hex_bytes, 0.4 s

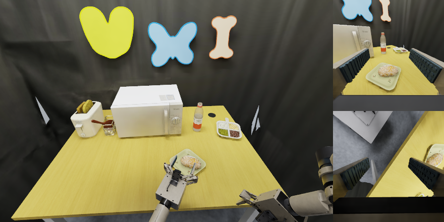R 279 593 217, -22 94 26, -60 -34 73, 76. L 73 510 383, 45 2 89, 89 0 -45, 76. Base. Head 0 34. Camera 684, -1 56 83, 100 2 0

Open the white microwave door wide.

8008008008008008000038008008008008008000008DA87A7FB800800
